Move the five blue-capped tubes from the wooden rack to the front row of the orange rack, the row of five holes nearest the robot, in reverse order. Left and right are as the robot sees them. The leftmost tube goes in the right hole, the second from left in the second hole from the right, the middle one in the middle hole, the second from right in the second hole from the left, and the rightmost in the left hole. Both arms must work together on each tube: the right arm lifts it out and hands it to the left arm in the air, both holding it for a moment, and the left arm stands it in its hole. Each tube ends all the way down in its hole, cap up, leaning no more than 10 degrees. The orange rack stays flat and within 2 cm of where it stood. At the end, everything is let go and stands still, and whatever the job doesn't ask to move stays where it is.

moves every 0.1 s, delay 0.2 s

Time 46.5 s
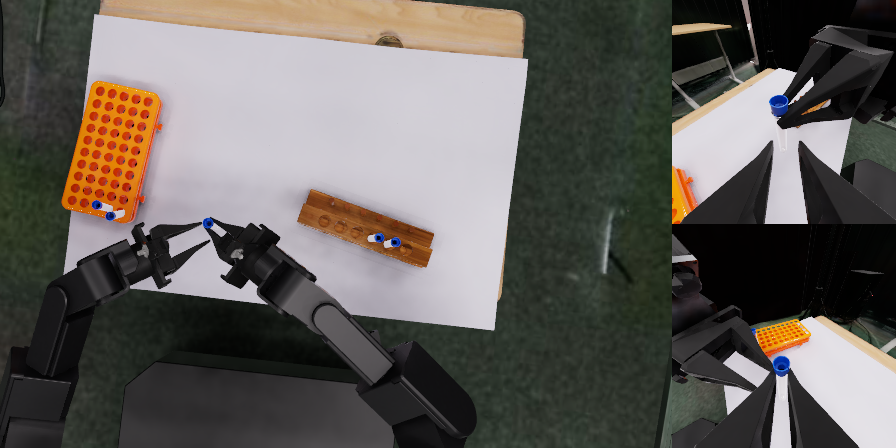C588 R449825260426534558562501579012e544826184 L448831256584537540543502410027e365840179

L505504507
L501503504
L498504503499500500480
L498504503499500500480
L498503503499499500489
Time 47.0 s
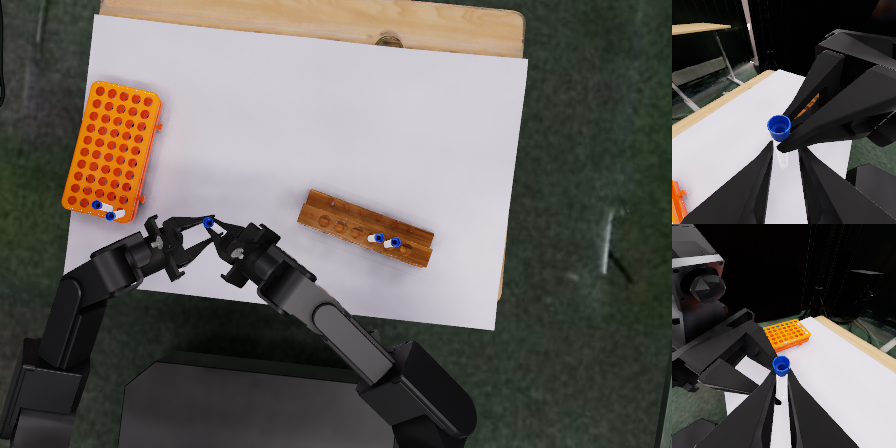C588 R449825260426534558562501578012e544826184 L452831259584537540543501410023e369840182

L499502501
R499499499 L499502501
L499502501
L499501501499500500504
hold
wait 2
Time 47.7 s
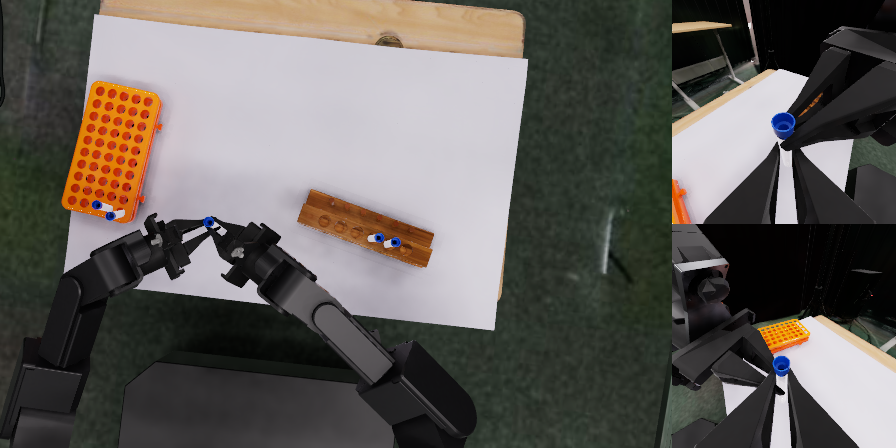C588 R450825260426534558562501578012e544826184 L452832259583537541544500410012e369840182

R499500499500499500510
R499500499500500500510
R499500499500500500508
R498499497
R498498497
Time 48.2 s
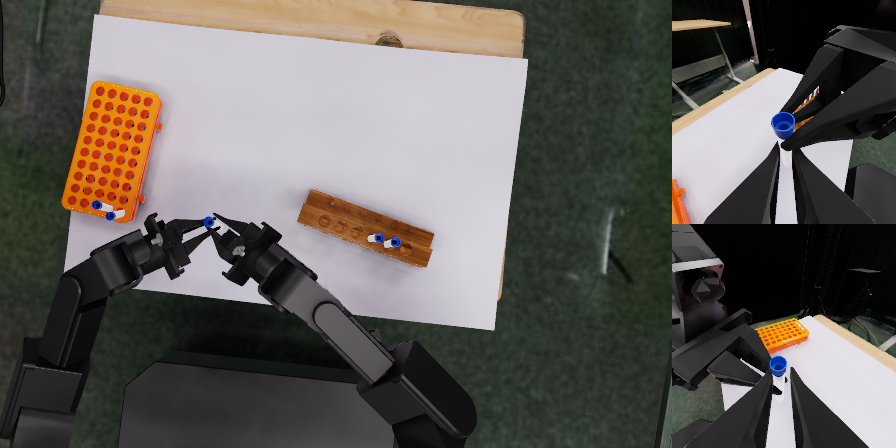C588 R450826261427535559563501578019e544826184 L452833259583538540543500410012e369840182

R498498497
R509496492
R520493487
R533495485501508501500 L487499502500499500500
R545505488500519501500 L474499505500498501500
R549512487499523503508 L453499509500496502500
R549510488500525503508 L436499514500494502500
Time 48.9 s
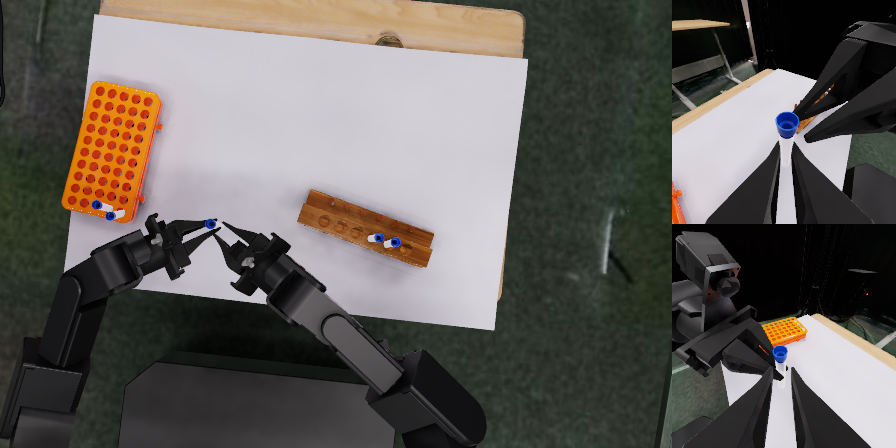C588 R456826257430535563567501574020e548827179 L451832259584537539542499409011e367839182

R550508489500527503505 L425500516499493503500
R548508487500526504500 L424501515498493502500
R549509487500526504500 L423500516499492503500
R550511489500527504500 L424500515498492503500
R550511489501527504500 L432500513498494502500
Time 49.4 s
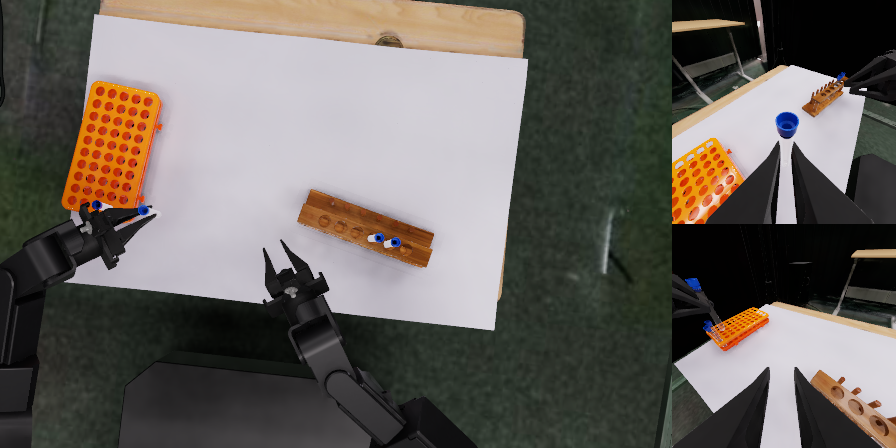C588 R476835250462534586592505539027e549838160 L423830265581538544548499412011e352831179

R548512489501527504500 L439500512498494502500
R547514488500527504500 L453505510499495501500
R549516488500527504500 L464509507500496501500
R548516490501526503500 L480525504499497501500
R547518492500525503500 L489534501
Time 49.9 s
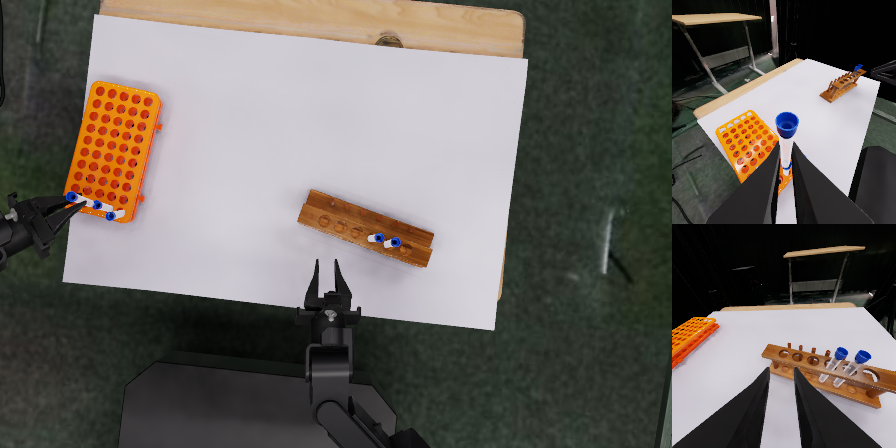C588 R497842244502533595599510495027e543846145 L398831270577541549554498416011e341823176

R539519505499517502500 L497536499
R532518516498511500500 L503539495
R528515519498507499500 L505534494
R523508521499505500500 L502526495
R520504513499505500500 L500515497
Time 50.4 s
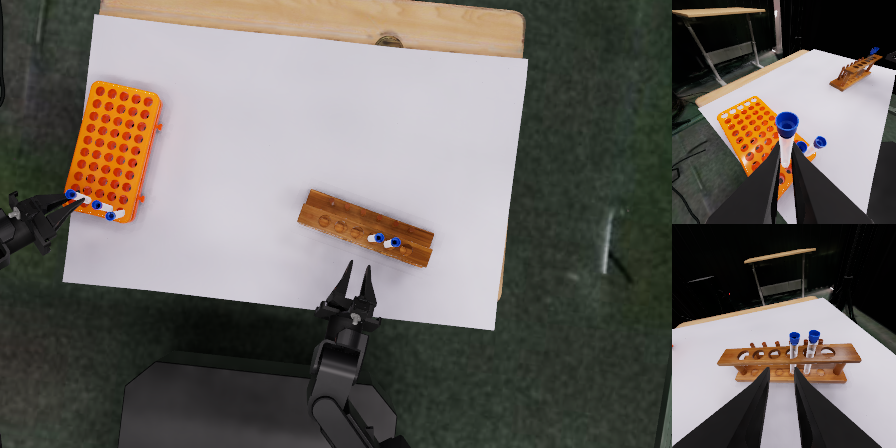C588 R510849244524532592595513471027e537850141 L394844272576541550555500417011e343825175

R517503506500505500500 L499508497
R514502502500504500500 L499505496
R515503501499504500500 L499505496
R515503501499504500500 L499504496
R515503501499504500500 L500505496
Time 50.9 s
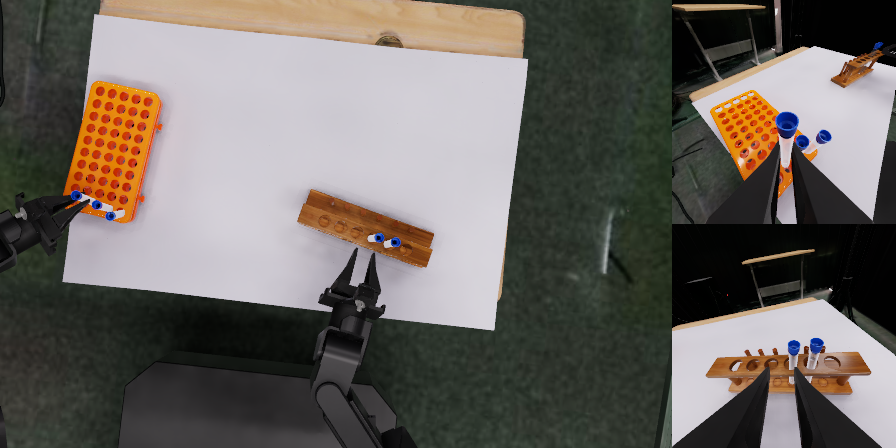C588 R511849248525531592594513470027e537850143 L395848272576541550556499417011e344827175

R511502500 L501504497
R506502500 L501502498
R504501500
R503501500
hold
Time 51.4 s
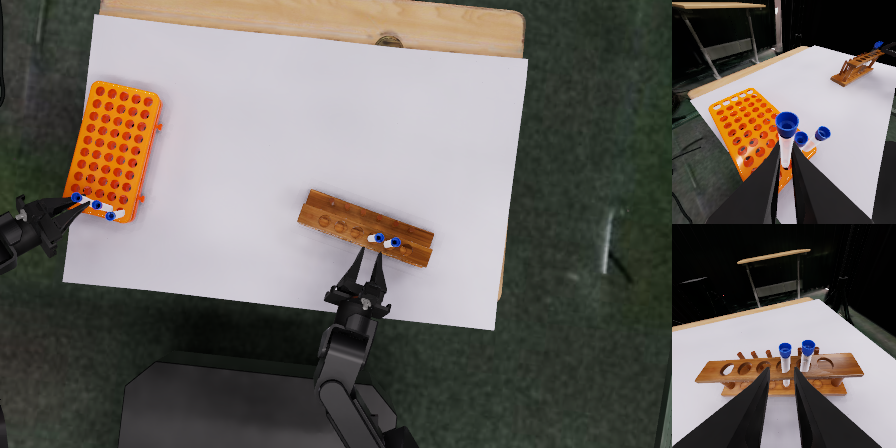C588 R514850248528532591594513467027e537850143 L394849271576542550556498417011e345827174

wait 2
R501501502 L502502500
R501503505499500499500 L503505500501500499500
R501502505 L503505500
R501500507 L502506500
R501499508500499499500 L500508501
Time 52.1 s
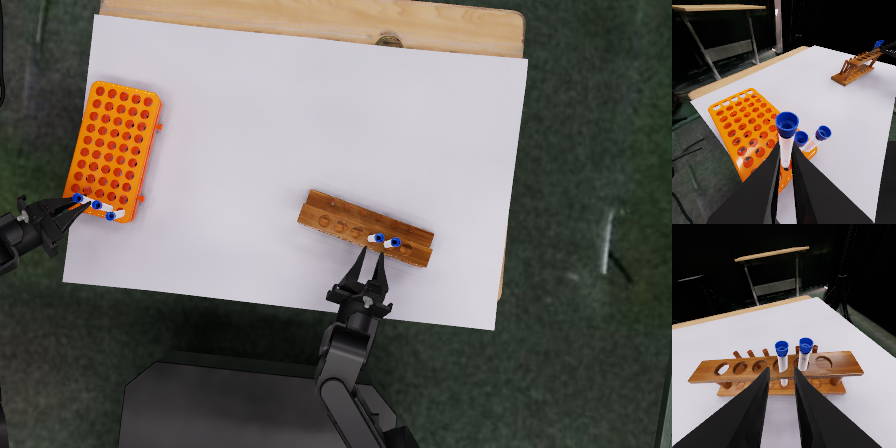C588 R515851249528533590593512466027e537850143 L395850271576541551556499417011e345828174

R501500507 L500507501
R502499507 L500508500
R502500507500500498500 L500509500
R502500507 L499508500
R501499507 L500508499
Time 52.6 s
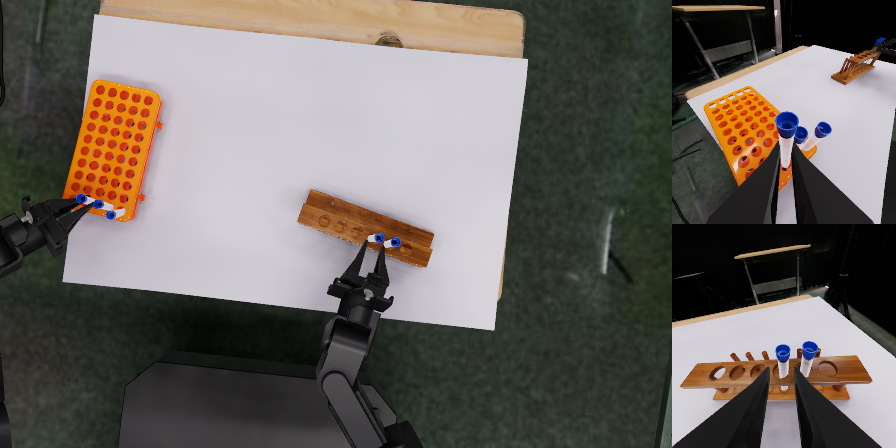C588 R516853251528534590594511467027e537849145 L396853271576540551556500417011e346829174

R500500507499499499500 L500509499
R500499506 L500509499
R500497505 L500509500
R499498503 L500509500499501499500
R499499502 L501508500
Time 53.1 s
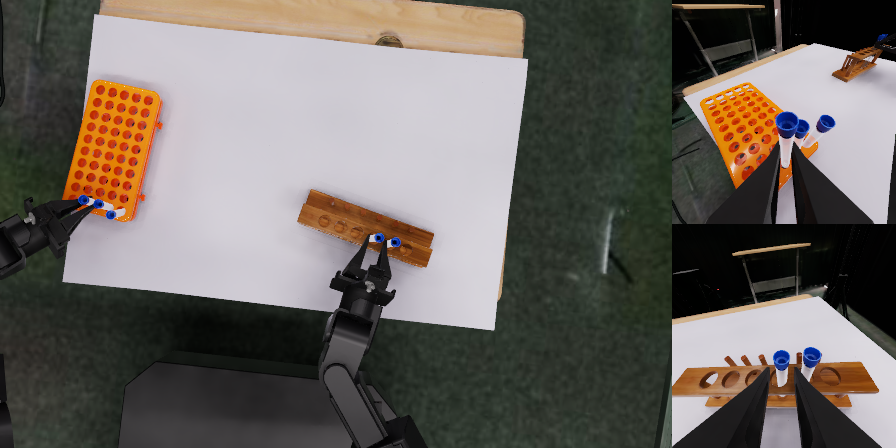C588 R517853254529535589594509466027e538849147 L395856271576540551556500417011e346829174

R499498502 L500508502
R499498501 L501506502
R499497501 L501507502
R499498501 L502508502
R498498501 L502506502
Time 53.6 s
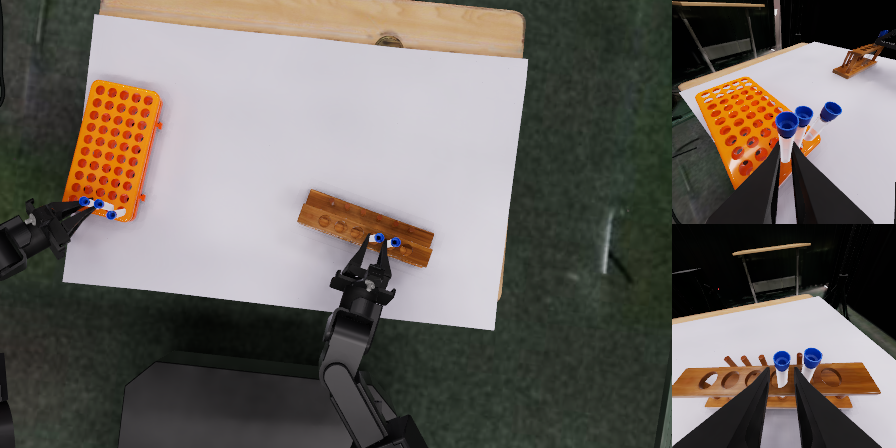C588 R517854254529535589594509466027e538849148 L395859270577539551556499417011e347830174

R498499501 L503502502
L503499502
L503499502
L503499502
L503499503
L502499503
L501498502
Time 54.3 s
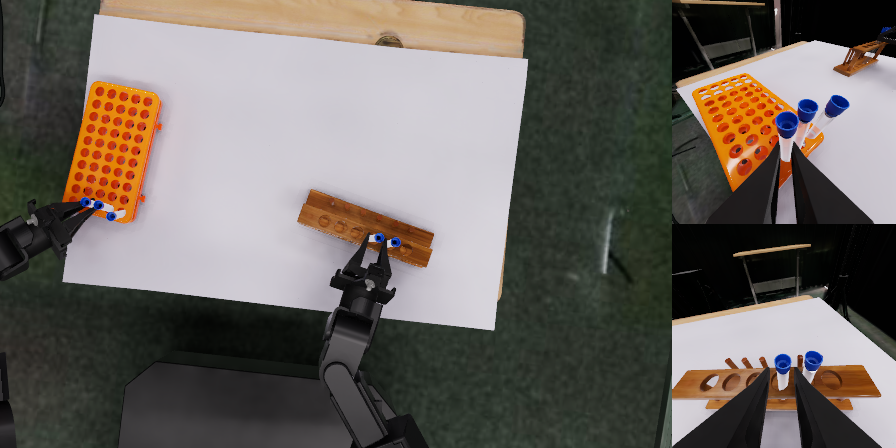C588 R517853254529534589594509467027e538848148 L395861270577540550556498417011e347830174

hold
hold
hold
R500500499500500499481 L500499501500500500514
R500500499500500499481 L501499501500500500511
R499501500500500500491 L500499500500500500507
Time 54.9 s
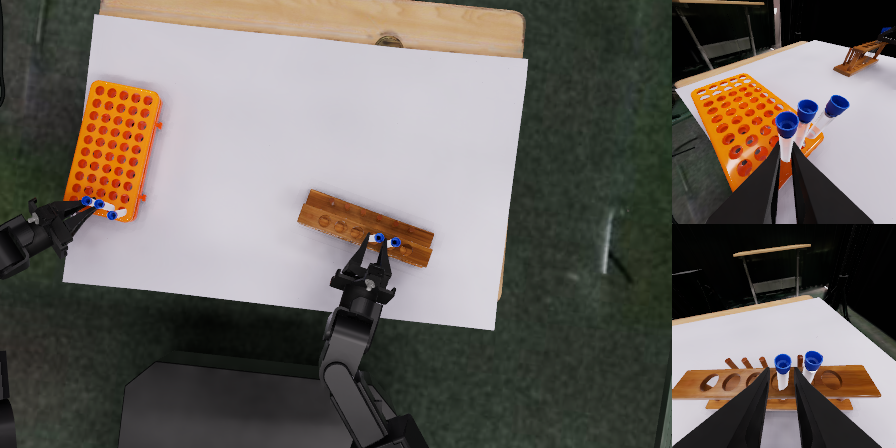C588 R517853254529534589594509467022e538848148 L395861270577540550555498417012e347830175

hold
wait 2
R502489501501501501505 L491497500
R504477502 L482493501
R504456502504503503500 L476489498
R502437502507504505500 L473483495
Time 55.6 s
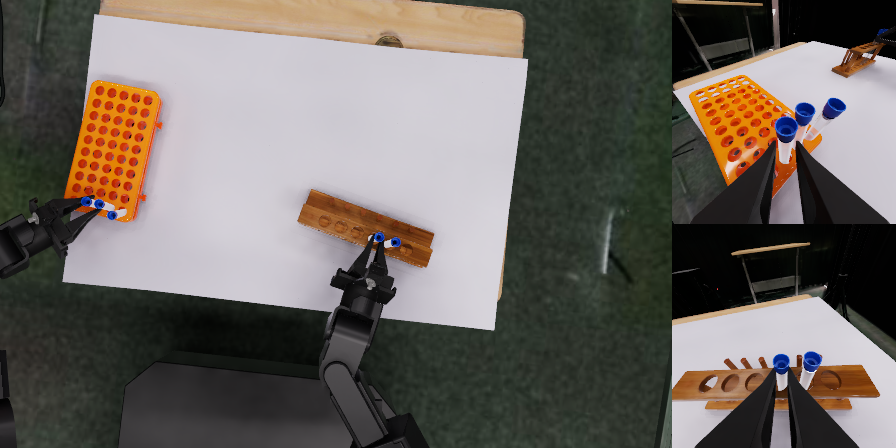C588 R517853254529536589593509465012e538848149 L396861270578539549554497416021e347829175

R499434502508503505500 L478473492501500503500
R497439500508502505500 L486463491502501502500
R489456499505499504500 L493461490503502502507
R483466500504495502500 L496462489502502503507
R469480501503486500500 L509471488502502503505
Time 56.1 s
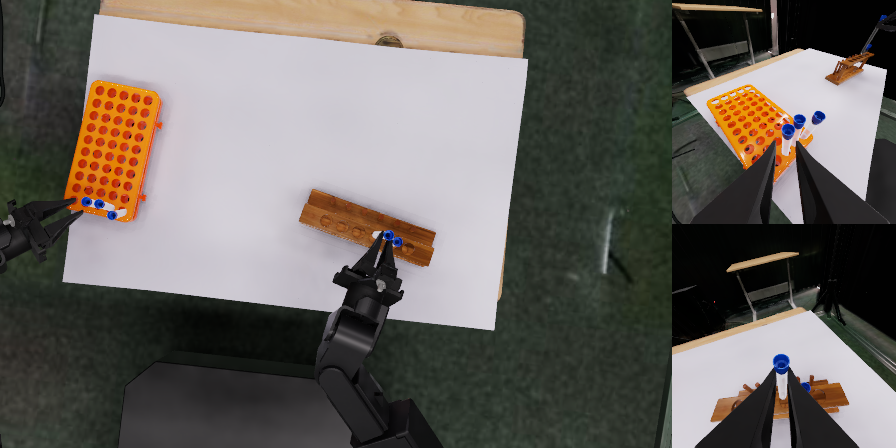C588 R519831255534535588590516459012e539845158 L391849268579538548553496415022e342826173

R457488501502479498500 L520479487502502503500
R452495500500475498500 L541490483501504501500
R455494500501475497500 L554495482501506501500
R457493500502476496500 L569495480502507500500
R454495500502475496500 L572494480502506500500
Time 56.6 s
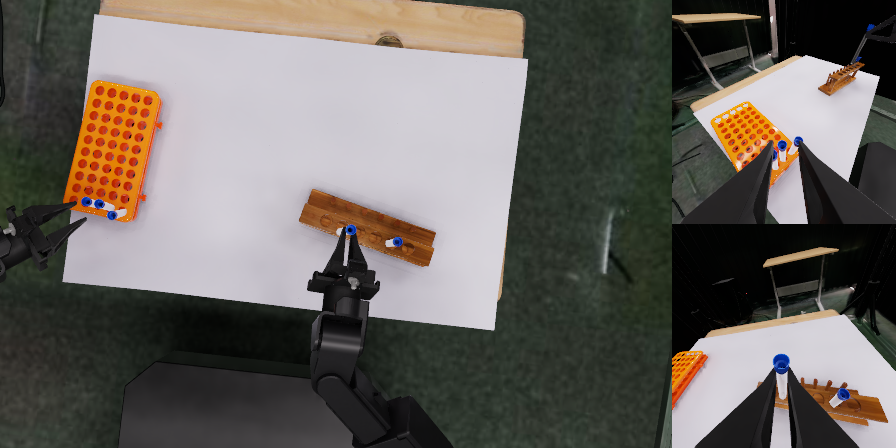C588 R502826257507534594598516487012e541842161 L399836265578539548553499415027e341825171

R454497500502475496500 L568491480502506499500
R456499501501475496500 L564490481502506499500
R458501503500476495500 L553491485502504500500
R460504504501477495500 L545491487502504499500
R458504504501477495500 L531491491502503499500
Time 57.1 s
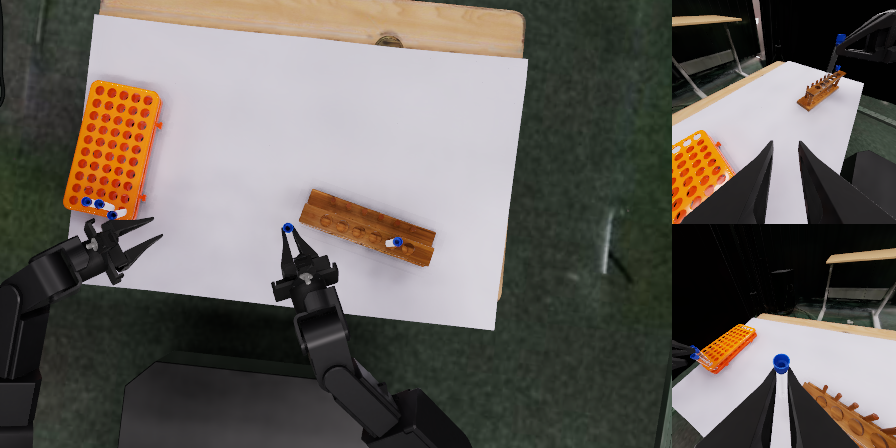C588 R480824258469532590595511529012e545838165 L427834258582539543547499412027e352835173

R457507504500477495500 L522493495
R459505505501478496500 L510494498
R461506505501479496500 L505495498
R468506503500484497500 L500496500
R475505503500489498500 L500496500
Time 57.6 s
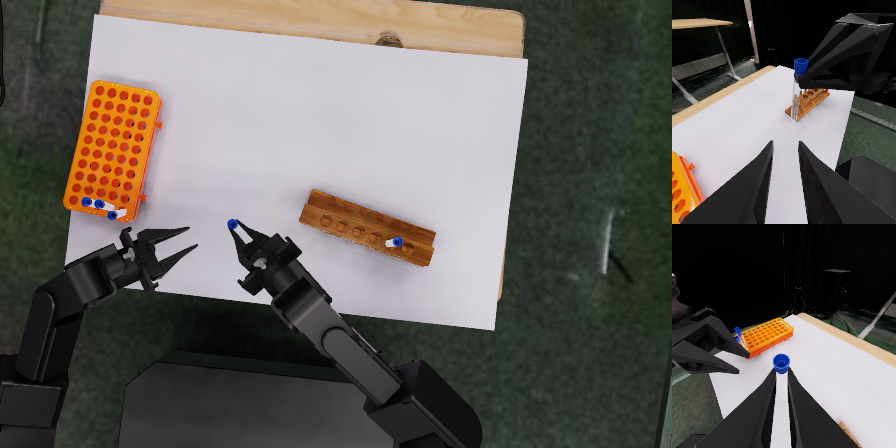C588 R457824259434533568572502569012e547829178 L442833254584537540544499410027e361839175

R486504500499494499500 L500497500
R492504499 L500497500
R494502497 L500497501
R494502497 L500498501
R494501497
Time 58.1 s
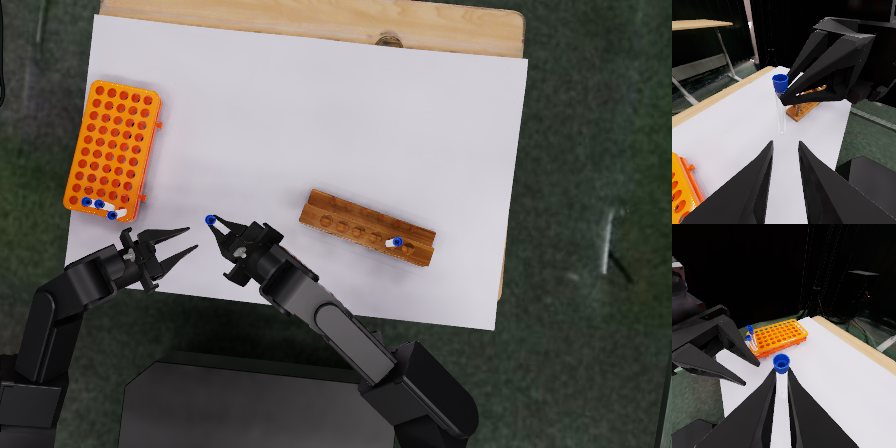C588 R451825261427534559563500578012e545825184 L442832254584537540544499410027e361839175

R494501497
R495500497
R498500499
hold
hold
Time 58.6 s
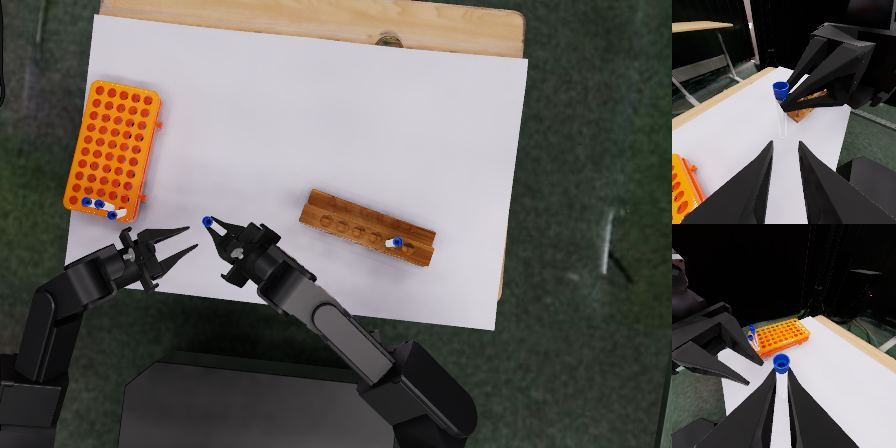C588 R450825260427535558562500578012e544826184 L442832254584537540544500410027e361839176

L506501505
L512502510
L519500514
L521502515
L518504511
L515503509
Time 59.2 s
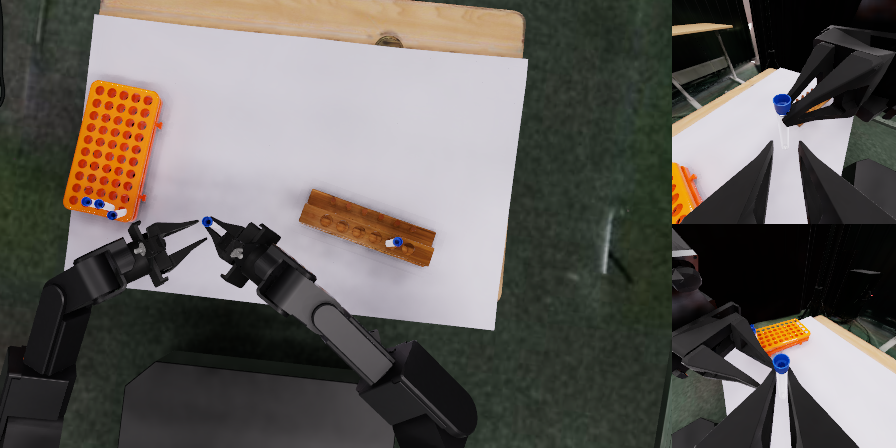C588 R449825260426535558562500578012e544825184 L447831257583537541543502410027e364839179

L508503505
L503503503
L500504502499500500480
L500504502499500500480
L500503503498500500490
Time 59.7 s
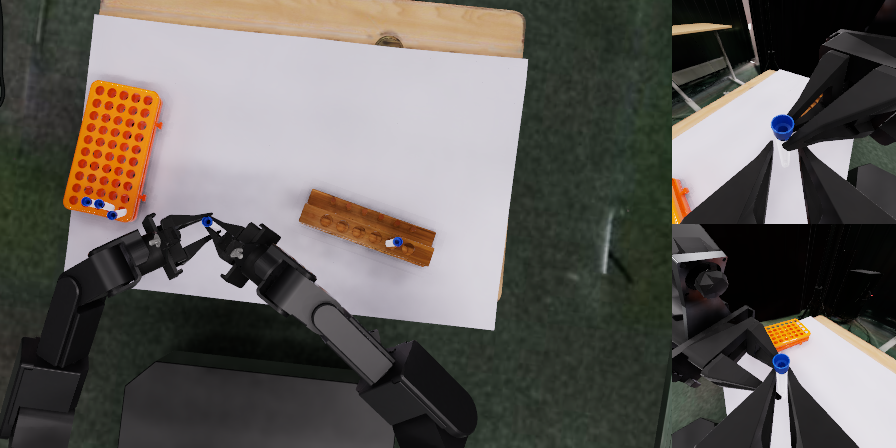C588 R449825260426535558562500578012e544825185 L451831259584537540543501410023e368840182

L501501501
L501501501
R499499498
R499499498 L500501501500500500504
hold
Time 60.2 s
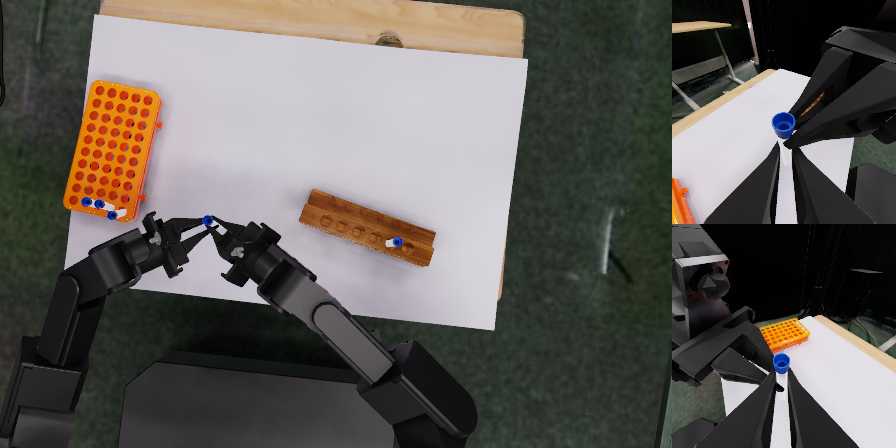C588 R450826261427535558562500578012e544825185 L451832260583538540543501410012e368839183

hold
hold
R499499499501499500514
R499499499501499500510
R499499499501499500507
R497498497
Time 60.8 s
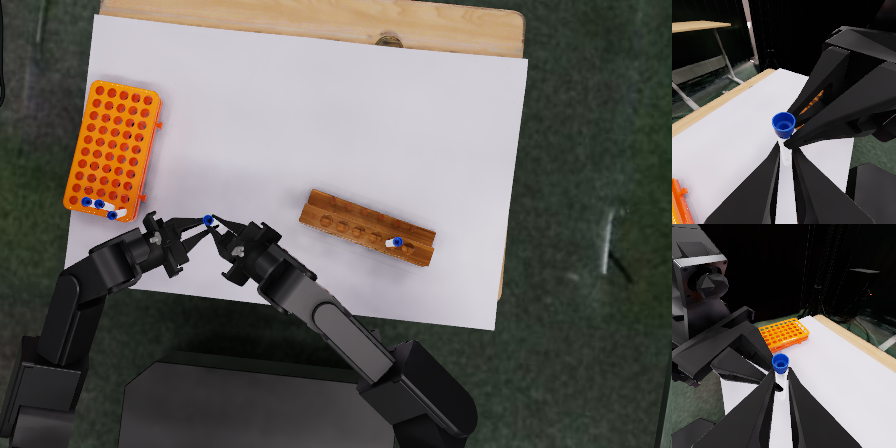C588 R450826261427535559563500578017e544825184 L451832260583538540543500410012e368839183

R497498497
R497498497
R508495492
R520492487
R534495483500507502500 L487499502500498499500
R548505488499519502500 L474498504
R554511488500525502508 L452499507500496501500
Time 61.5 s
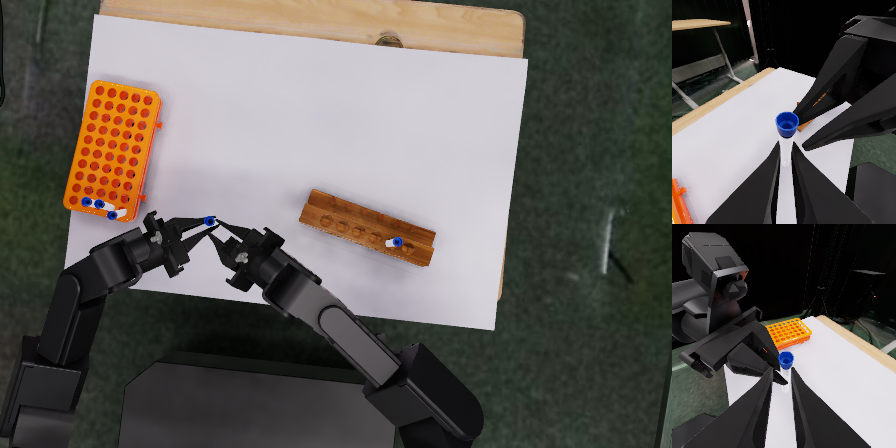C588 R451825258425535557560500580020e546825184 L451833260583538540543500410011e368839183

R555509487501526503508 L430501514499493504500
R555507487501527504505 L419501515499493504500
R557509488501527503500 L419503514499493503500
R556509488501527503500 L419502514499492503500
R557510488501528502500 L419501514498492503500
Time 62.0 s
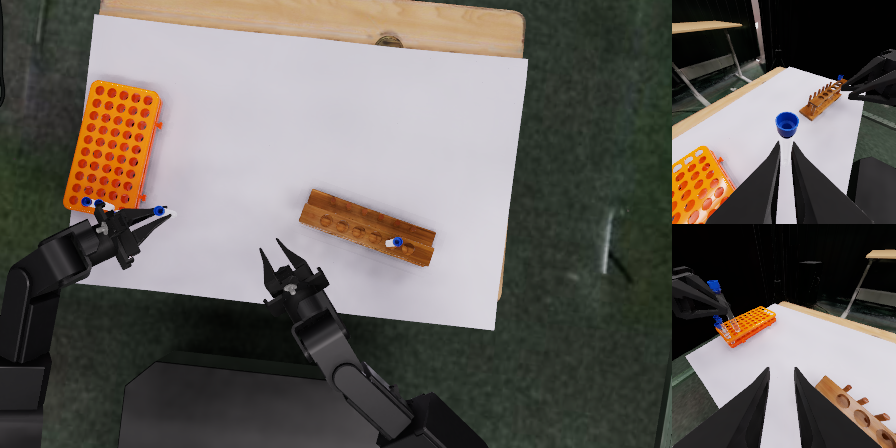C588 R474833250455535582588505547027e552835162 L429830265582537543547500412011e355833180

R557511488501528502500 L426501512498493503500
R556512487501527503500 L432501512499493503500
R556513488501528503500 L448503508499495501500
R556515487501528503500 L458505508500496501500
R551514490501526503500 L475518504
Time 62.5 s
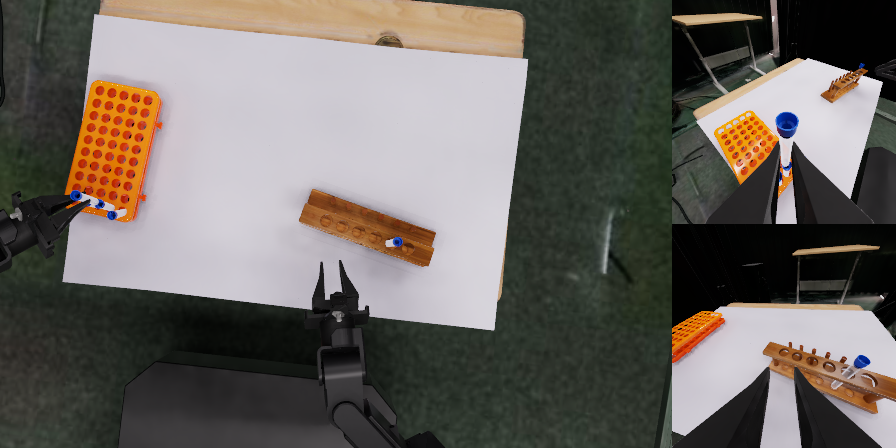C588 R500842243495534594600507502027e550843144 L398831271577541549555498416011e342824176

R551516491501524502500 L484531502500498502500
R541515505500517501500 L494535498
R535517515498511500500 L501536496
R528513521499507499500 L503532494
R525506522501506499500 L500526495
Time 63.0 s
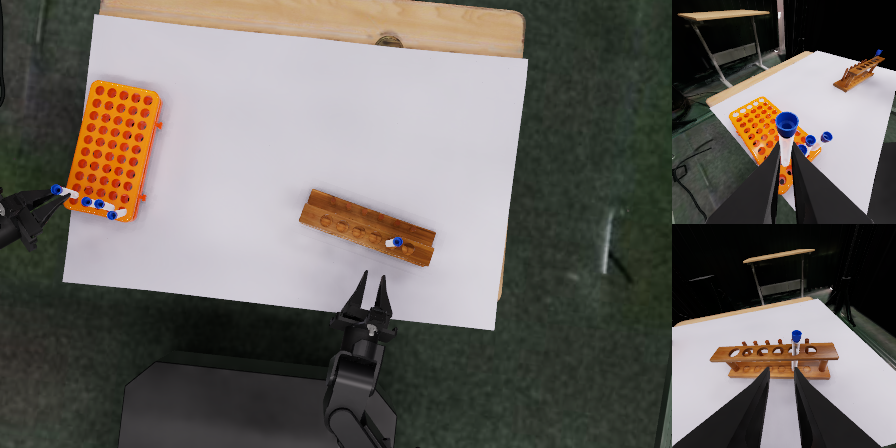C588 R516848239524533591595512471027e544847136 L390841273575541552557501418011e341823176

R520504514500505499500 L497513496
R517503506499505499500 L497505496
R515501503500504499500 L497503496
R514500503500504500500 L498502496
R515500503500504499500 L498502496
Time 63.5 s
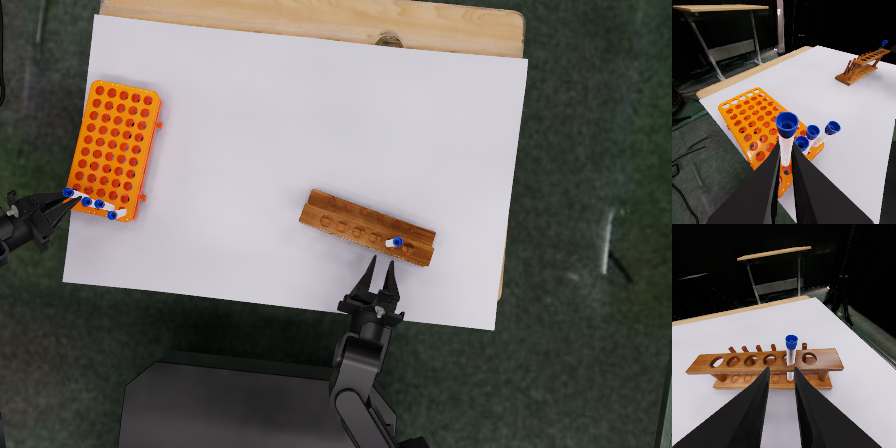C588 R519851245526533591594511469027e544847139 L391849273575541552557500418011e344826176

R515499503500504499500 L498502496
R512499502501503500500 L499502496
R507499502 L499500498
R504501500
R501502500
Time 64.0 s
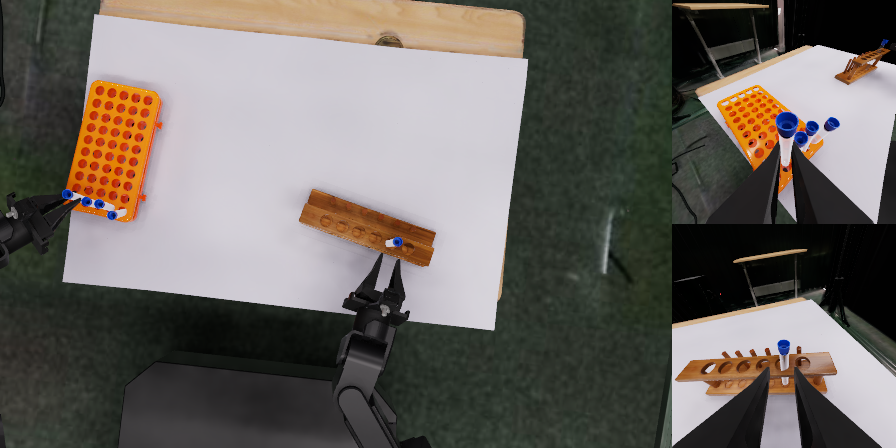C588 R522850246528532590594511467027e544847139 L390850272575541552557499418011e344826175

hold
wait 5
R500501502 L500503500
R500502505499499500500 L499506500500499499500
R500502506 L498508500499499498500
R501500508500499499500 L499510499
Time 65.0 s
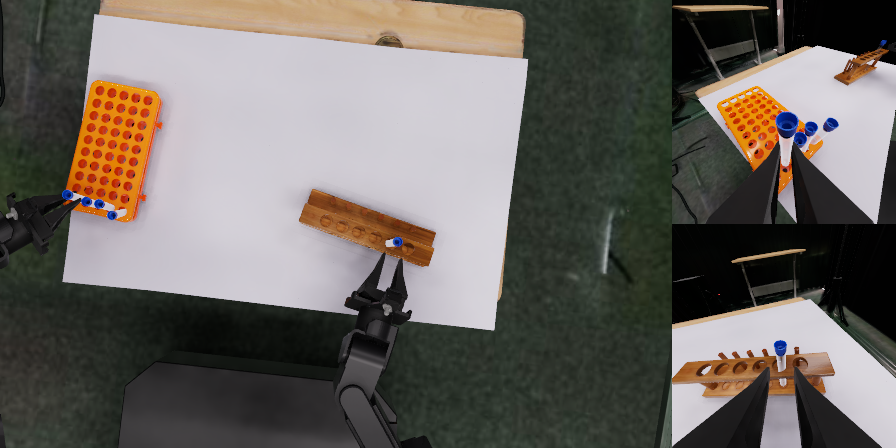C588 R523851246529533590593511466027e544847139 L390850272575541552557500418011e344826175

R501501508 L499513500
R502501507499500499500 L500513500
R502501507 L501513500
R501500508500499499500 L502514499
R500501507 L502513499
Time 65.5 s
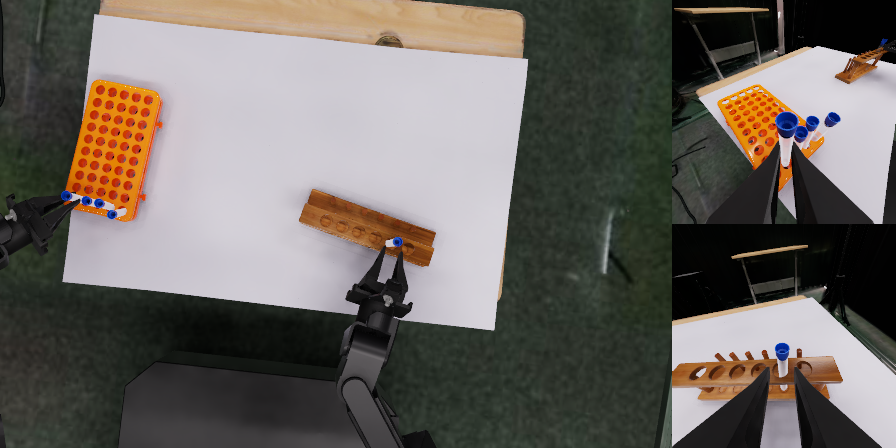C588 R523852249528534590594510467027e544847141 L390852272575540552557500418011e344827175

R501501507499500499500 L502514499
R501501507 L502514499
R500501508 L503514499
R499501504 L503514499
R499500502 L503515499
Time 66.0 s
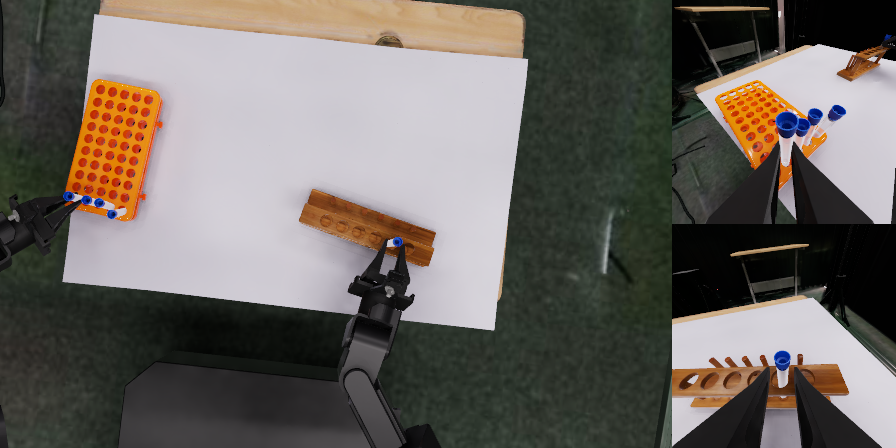C588 R524853252528535590594509467027e544846144 L389855272575539553557500418011e345827175

L503512500
L502512500
L503512500
L504511500
L504509500
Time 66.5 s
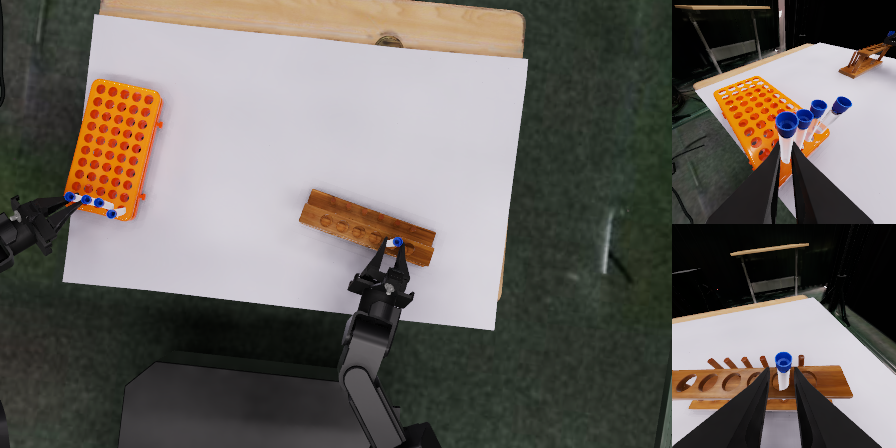C588 R524854253528535590594509467027e544846144 L389858272575539553558500418011e345828175

L504507500
L504506500
L504505500
L505505500
L504504500
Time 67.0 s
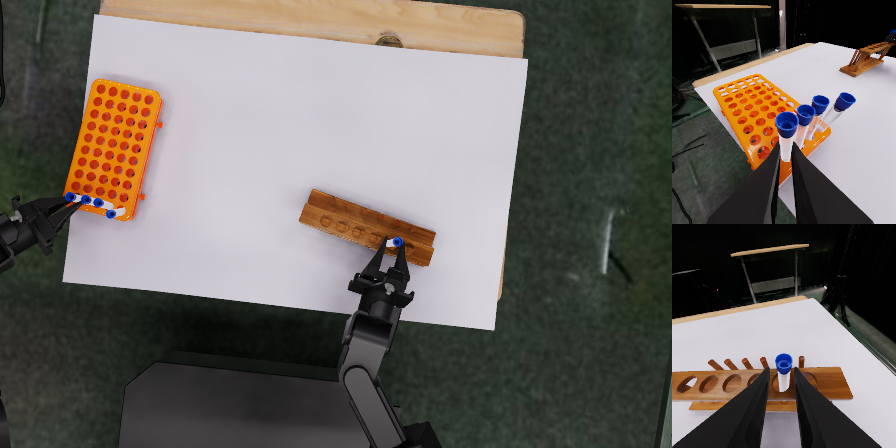C588 R524853253528534590594509467027e544846145 L389859272575539553558499418011e345828175

L502502500
hold
hold
hold
R499501500500499499481 L500500501500500500518
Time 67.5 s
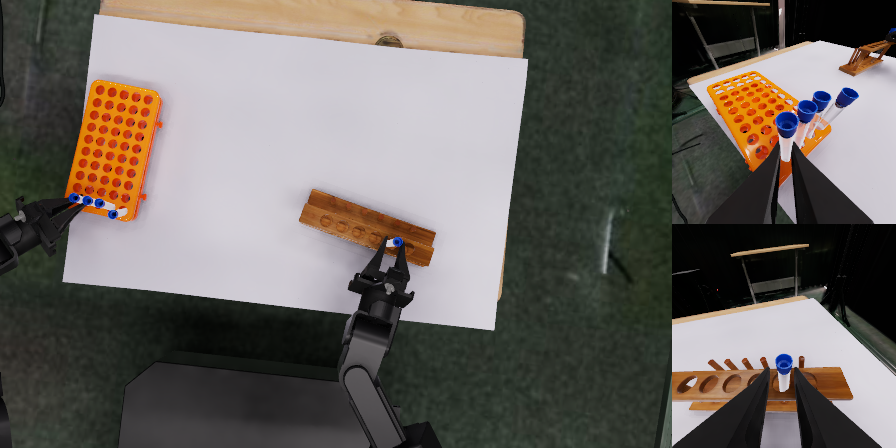C588 R524853253528534590594509467027e544846145 L390861272576540552558498418011e346828175

R499501500500499499481 L500500501500500500518
R500501499499500500491 L500499501500500501512
L500498501
L501496501
L501497501
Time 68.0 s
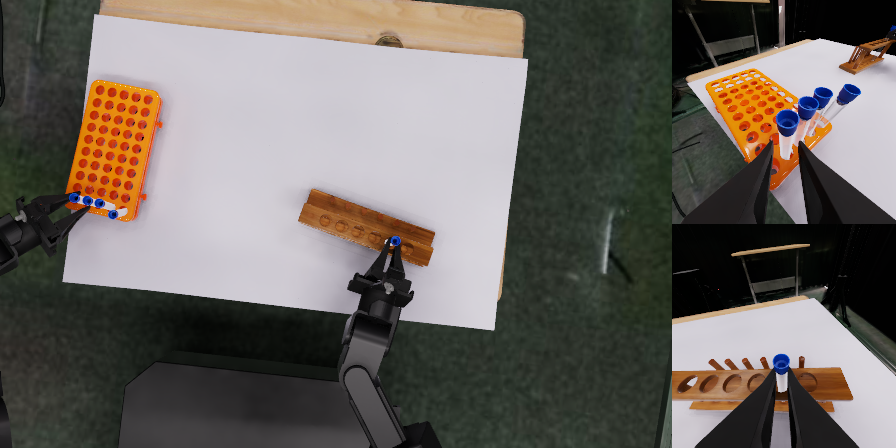C588 R524853253527535590594509468012e544846145 L390862271575541552558498418027e346828175

R501501499500500499505 L500498501
R502488500501501500500 L491494502
R502477501501502502500 L482491502
R501456502504503503500 L477487498
R500438502508504504500 L473485491
R499434502509503505500 L479474488501500502500
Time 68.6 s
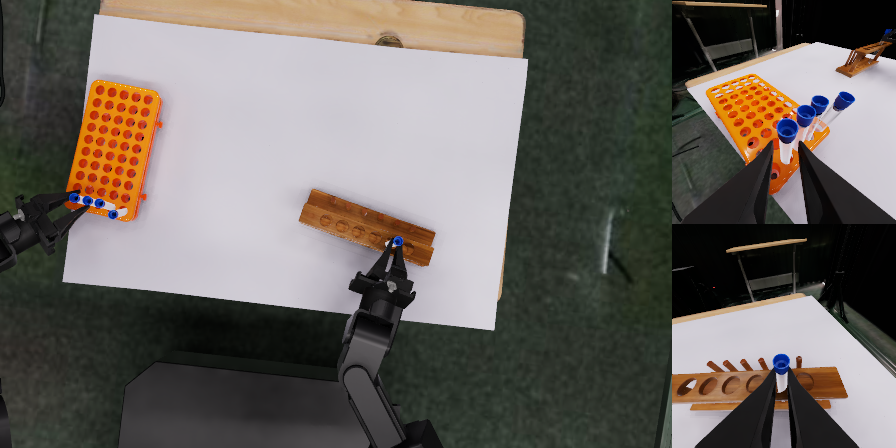C588 R525851253530538588593510464012e544846147 L389859272577539551556497417027e345827176

R498441500508503504500 L486463487501502501500
R492456500506500502500 L494461489502503502500
R482468501505496502500 L498464488502502503500
R467484502502487499500 L515476486501502502500
R452492503500478498500 L527488484501503503500
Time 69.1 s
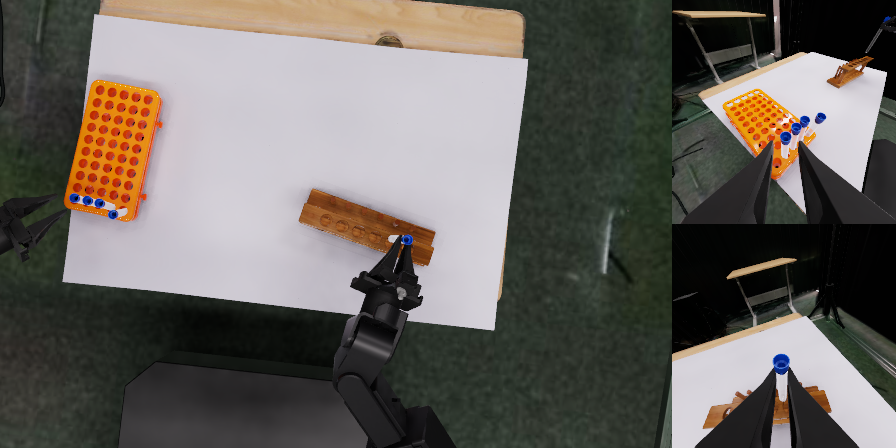C588 R526827253533532589590518460012e545843155 L385843269578537550555497416027e340823173

R446496502500475498500 L548494482500505502500
R448494502501475496500 L563496481500506501500
R449496503501474495500 L576495478501508498500
R449497503501474496500 L576496477501507498500
R451499503500475496500 L570495479502506500500
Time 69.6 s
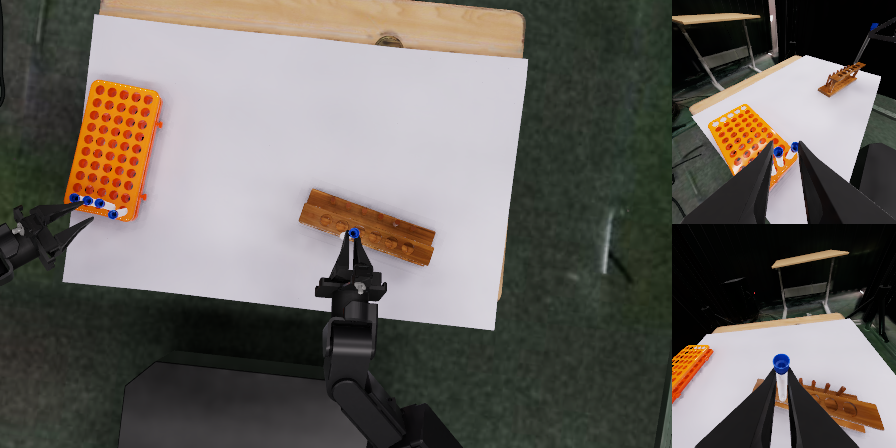C588 R503825256499532595599515496012e547841159 L403835264578539548552500415027e342826171

R451501503500475495500 L568493480502506500500
R452504505500476494500 L558493482501506499500
R453507506500477494500 L549493485501505499500
R452507506500476495500 L532494492
R451507506500476495500 L524493493502502499500
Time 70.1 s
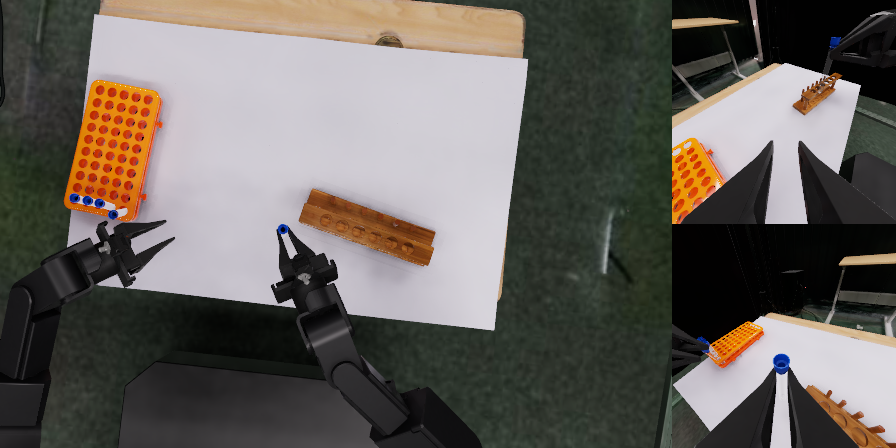C588 R476823257458531585590508542012e549835167 L434834256582538542545499411027e356837174

R455507506501478495500 L511497496
R454506506500479496500 L504499498
R466508505499485497500
R476507505500490498500
R488507501499495499500
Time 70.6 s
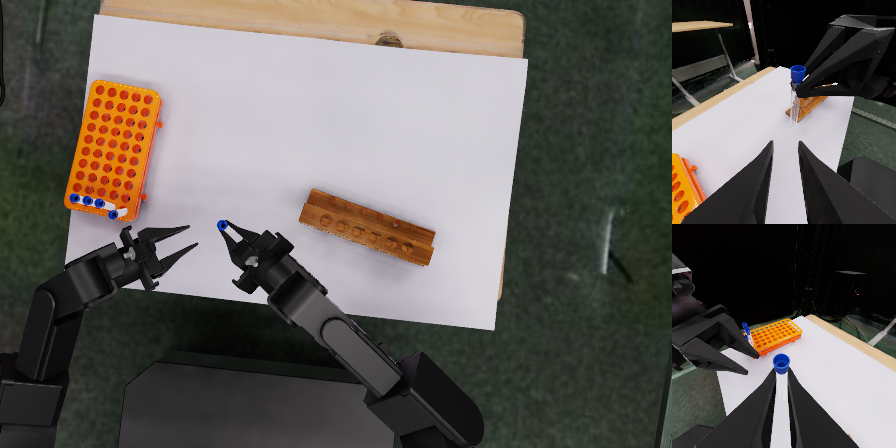C588 R454824259430533563567501574012e547827181 L442832255584537540544500410027e361839176

R494507500
R495504498
R495503498
R495504498
R495503498
R496502498
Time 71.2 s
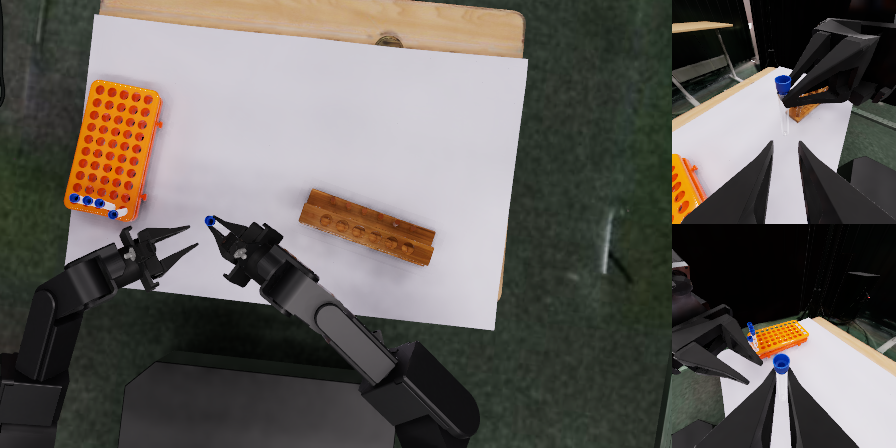C588 R450825260426533559562500578012e545825184 L442832255584537541544500410027e361839176

R497501499
hold
hold
hold
hold
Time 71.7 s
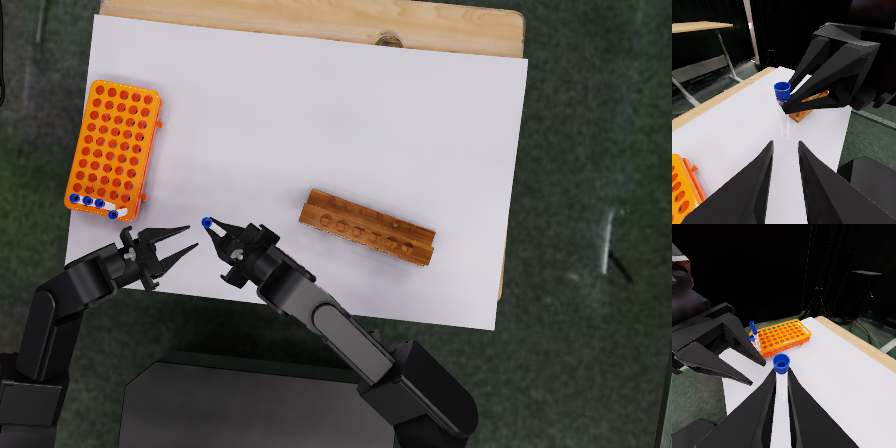C588 R449825260426534558562500579012e544825185 L442832255583537541543500410027e361839176

L506501504499500500500
L512501508498500499500
L519500511
L521503513
L517505510
L514504508
